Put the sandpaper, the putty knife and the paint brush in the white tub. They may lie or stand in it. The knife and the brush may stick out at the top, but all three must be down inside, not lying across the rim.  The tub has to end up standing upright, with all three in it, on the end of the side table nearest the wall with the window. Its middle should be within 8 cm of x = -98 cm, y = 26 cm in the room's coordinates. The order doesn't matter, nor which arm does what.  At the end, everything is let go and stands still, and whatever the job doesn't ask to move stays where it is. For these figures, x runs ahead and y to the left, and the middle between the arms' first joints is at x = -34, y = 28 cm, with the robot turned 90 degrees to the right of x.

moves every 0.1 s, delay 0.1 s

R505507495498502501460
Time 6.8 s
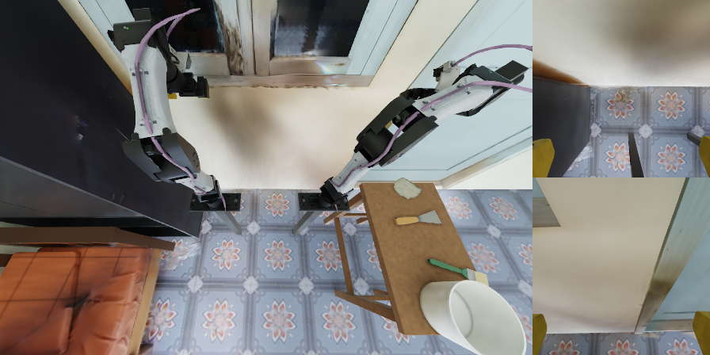C563 R634602382501556583600501498094 L438601383500589547600500501094

R510513491495504502460
R520528481490509506460
R529542471485513509481
R537555461479517512490
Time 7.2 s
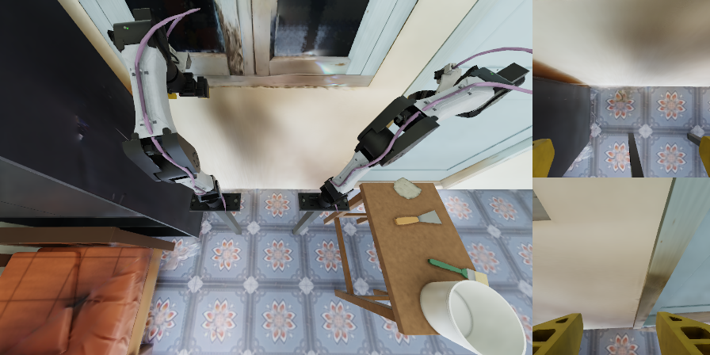C563 R637606379504559580600502493042 L438601383500589547600500501094

R539562455476518514500
R539564452475518514500
R539562450475518513500
R537560450475518512500
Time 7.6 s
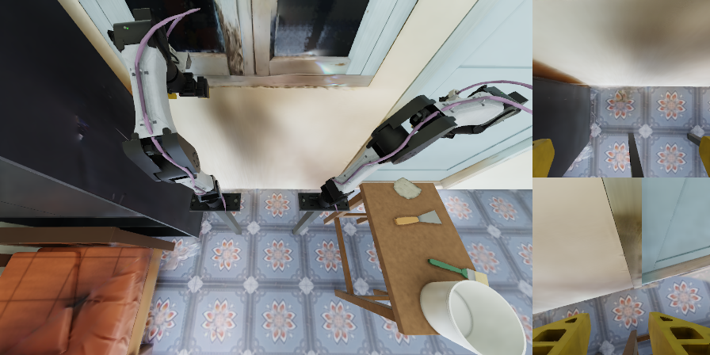C563 R650625366509576564596512473037 L438601383500589547600500501094

R536560450475518512500
R536560449475519512500
R537560448476519512500
R536558445475521512500
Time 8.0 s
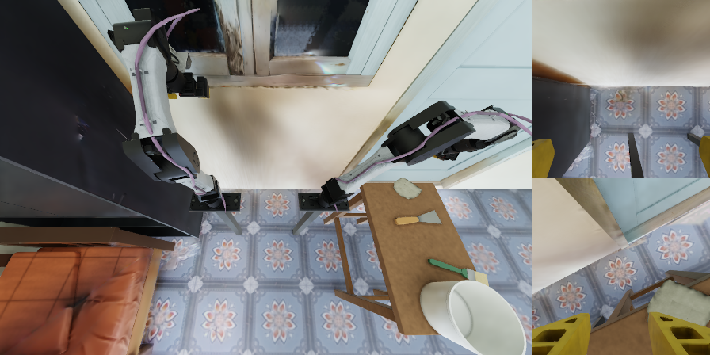C563 R663644352508590543588514454037 L438601383500589547600500501094

R536556443475522512500
R533556442474522511500
R530557442474522511500
R518554451478519510500
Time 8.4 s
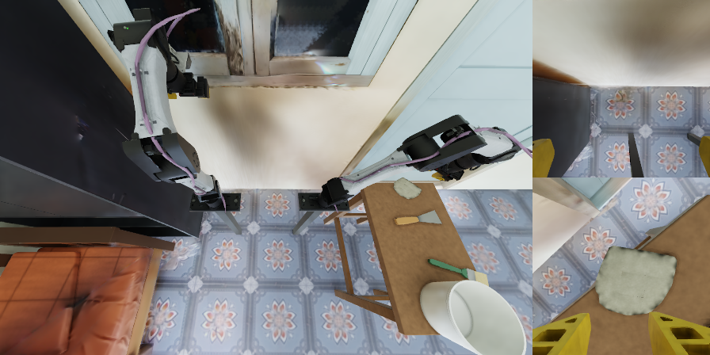C563 R677662336507598519575508434037 L438601383500589547600500501094

R510549460482515508500
R501534474488510506500
R501522485492506503500
R501510492496504501500
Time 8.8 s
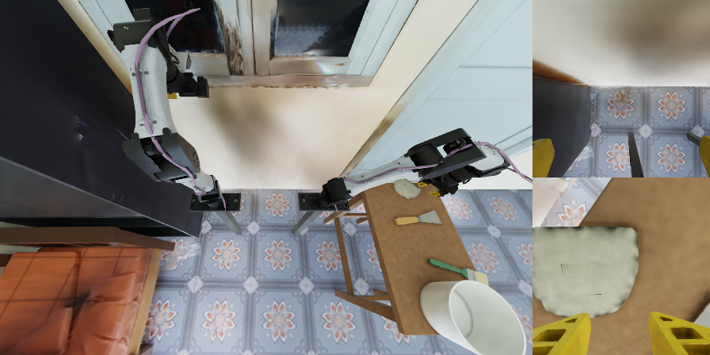C563 R681677326501600503565502424037 L438601383500589547600500501094

R500506494497502501500
R497505495498502502500
R496505496498501503500
R495505496499501503500
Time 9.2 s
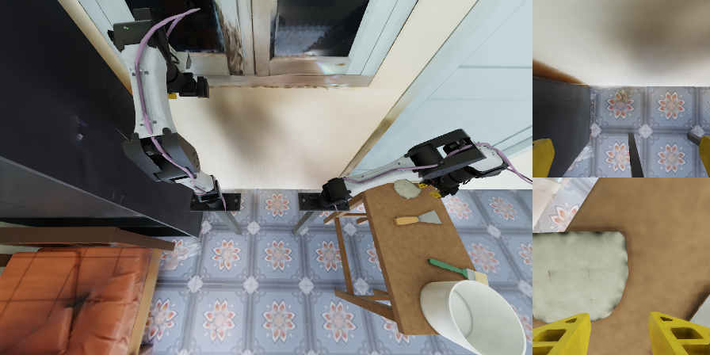C563 R682678325503600501564499423037 L438601383500589547600500501094

R495505496499501503500
R495505497499501503500
R495505497499501503500
R495504498499501503500
R496502499
hold
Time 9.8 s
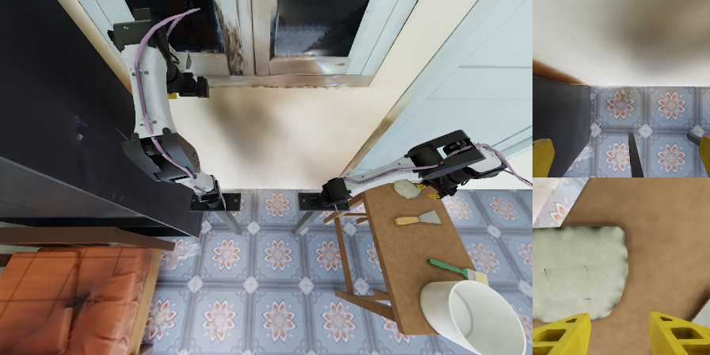C563 R681679324500600499563499423037 L438601383500589547600500501094

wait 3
R501499500
hold
R502499500
R502499500
hold
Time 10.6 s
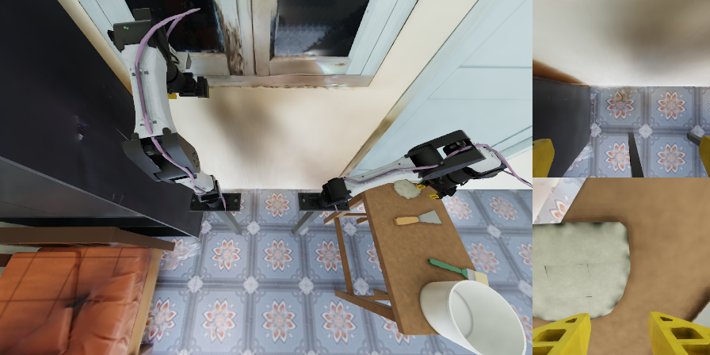C563 R681679324500600499563500422037 L438601383500589547600500501094

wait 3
R498506501
R497512502500499500500
R496526502
R495539502
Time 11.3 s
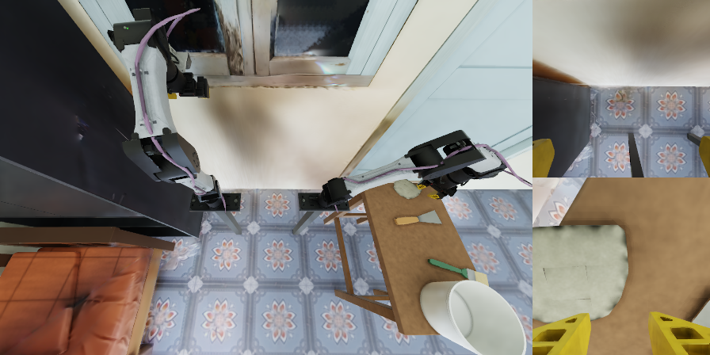C563 R681680324500600499563499422037 L438601383500589547600500501094

R497540503
R500537503
R502524503
R503514503501498498500
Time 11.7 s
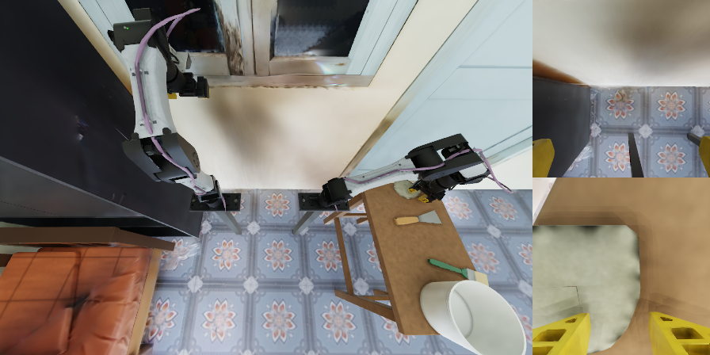C563 R679691324498600499563501422037 L438601383500589547600500501094

R501510503
R501510503
R501510503
R501510503
R501511503501498498484
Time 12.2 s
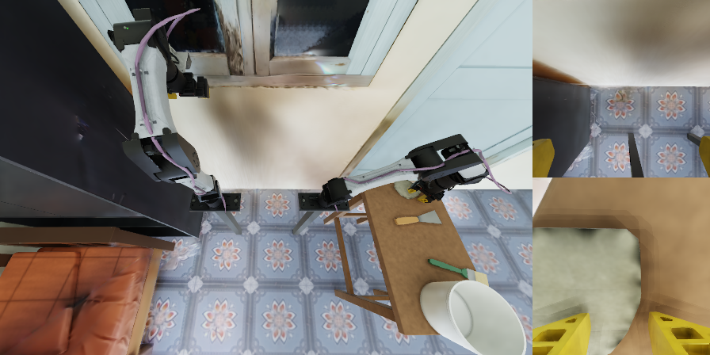C563 R679691324498600499563501422037 L438601383500589547600500501094

R501511503501498498484
R503510501500499498482
R502511501499499499489
R501512501499499499486
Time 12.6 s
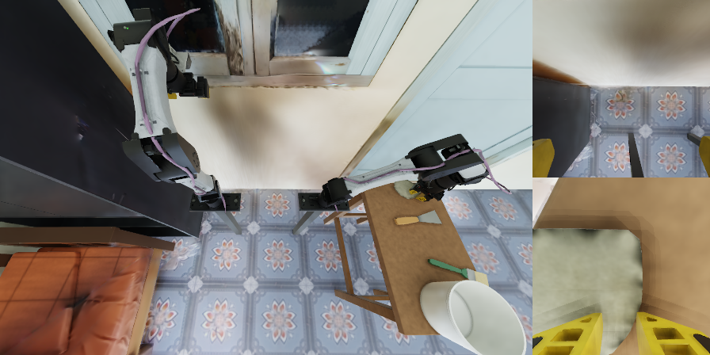C563 R679691324499600500563501422019 L438601383500589546600500501094

R500513501499499500491
R499512501
R498512501
R498508501
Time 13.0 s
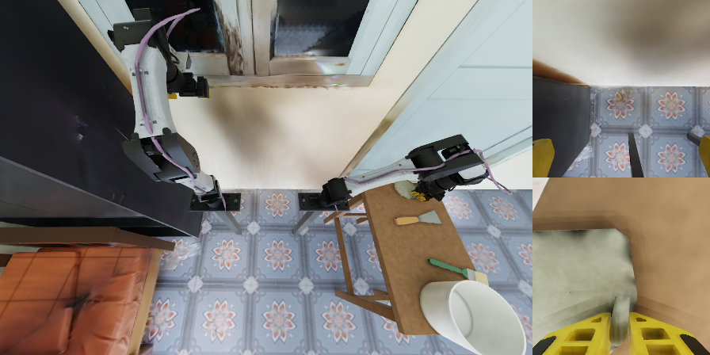C563 R680691323500600500563500422010 L438601383500589546600500501094

R499503501
R500483499501501500500
R502463497501503500500
R502436489503507498500
R503412483504511496500
R497398468504514495500
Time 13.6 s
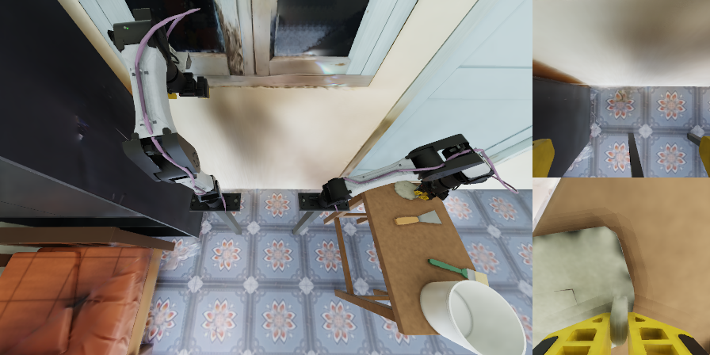C563 R681687323500600500562500421009 L438601383500589546600500501094

R493388457502515494500
R486396445499513494500
R479410438496511495500
R472425432493509496500
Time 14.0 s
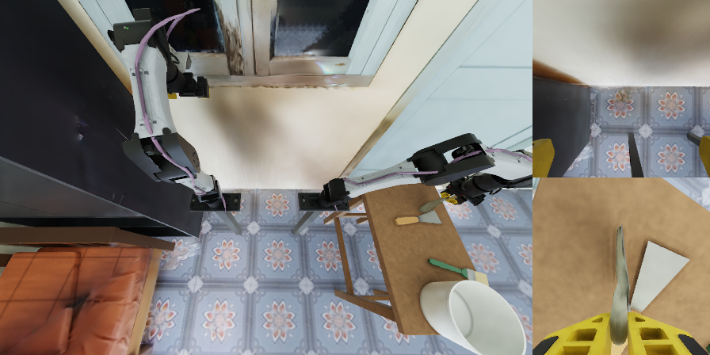C563 R683658305509600500547496412009 L438601383500589546600500501094

R470432427490507496500
R470430427488506493500
R471425427487506490500
R472426426487507488500
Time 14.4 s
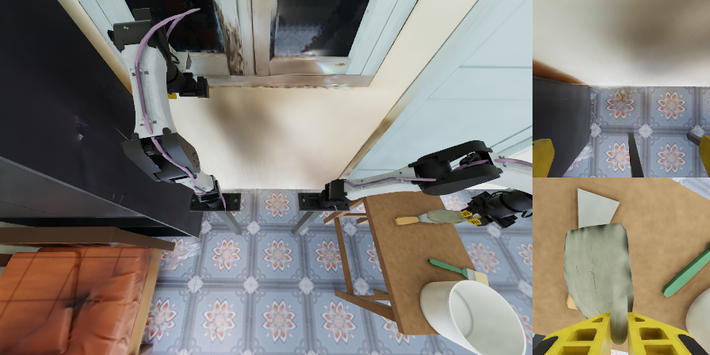C563 R676646281511599491537487408009 L438601383500589546600500501094

R473429424486508487500
R473444421486508488500
R474456419487509489500
R478468424488508490500
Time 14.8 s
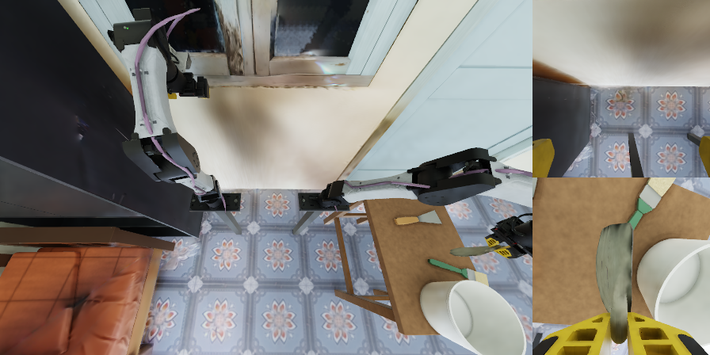C563 R669635258517597480526476406009 L438601383500589546600500501094

R482474430489507490500
R490478451490504492500
R496482468492502494500
R500484484494500496500
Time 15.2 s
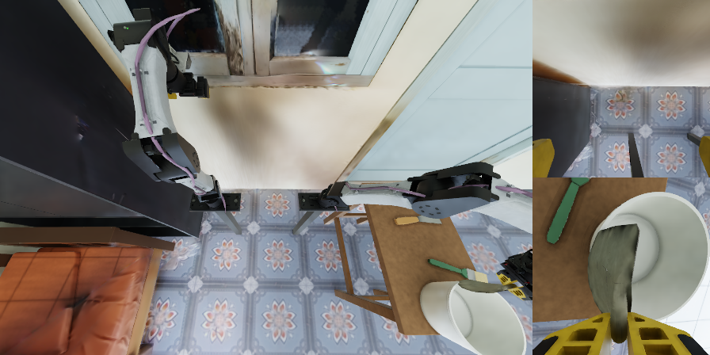C563 R662633235520593470514467407008 L438601383500589546600500501094

R503485495496498496500
R502485498497498497500
R501484499497499497500
R500485500498499497500
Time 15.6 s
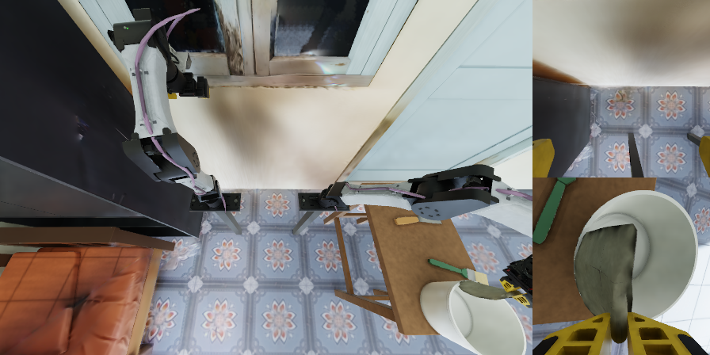C563 R663633234521593469514466407008 L438601383500589546600500501094

R500485500498500497500
R500485500498500497500
R500486501498500497500
R499489501
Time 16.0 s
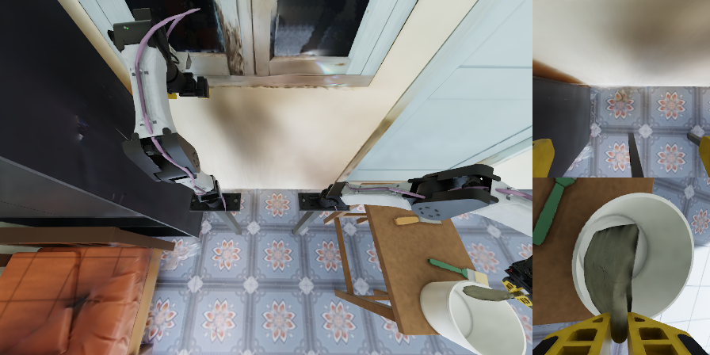C563 R663632233522592468514465408008 L438601383500589546600500501094

R498491502
R498491502
R498492502
R498494501
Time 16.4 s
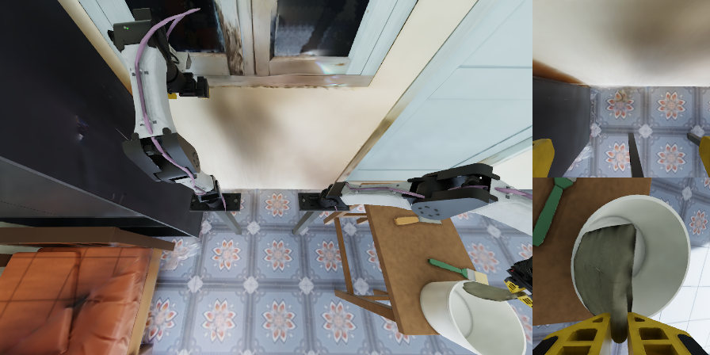C563 R663630233523592467514464408008 L438601383500589546600500501094

hold
R500503500
R500505500
R500505500
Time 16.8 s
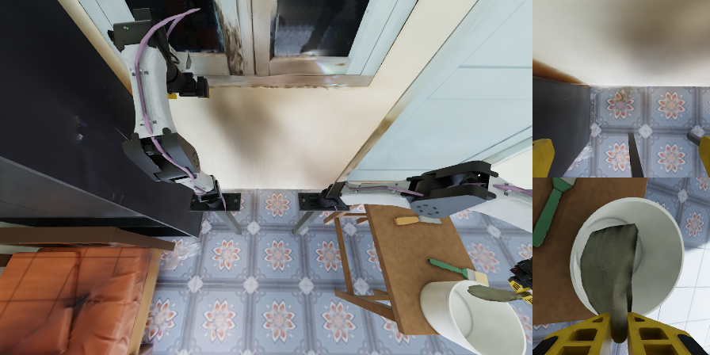C563 R663628233524591466514463408008 L438601383500589546600500501094

R500505500
R500504500
R500504500
R500504500
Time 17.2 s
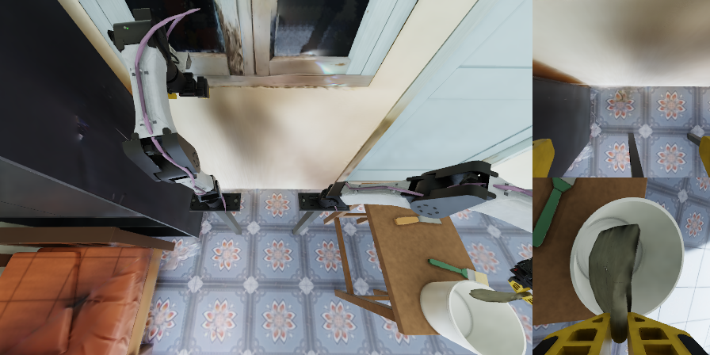C563 R663628233524591466514463408008 L438601383500589546600500501094

R500504500
R500504500
R500504500
R500504500
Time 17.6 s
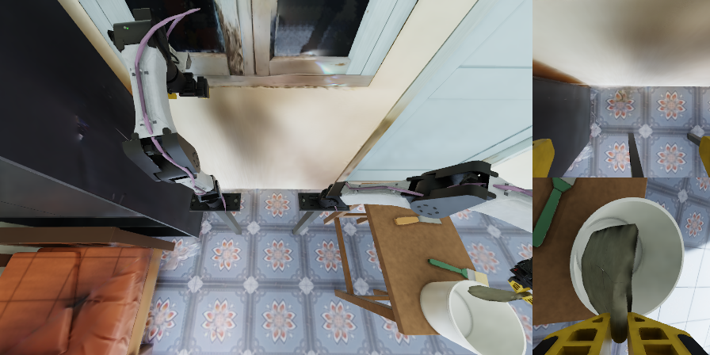C563 R663628233524591466514463408008 L438601383500589546600500501094

R500504500
R500504500
R498507492
R496510484500502501500
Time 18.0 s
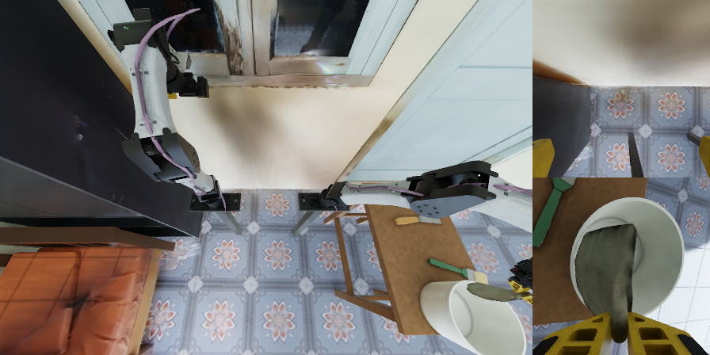C563 R663628233524591466514463408008 L438601383500589546600500501094

R493520471500505500500
R491527458500507499500
R494542458503508498500
R499555464506508497500
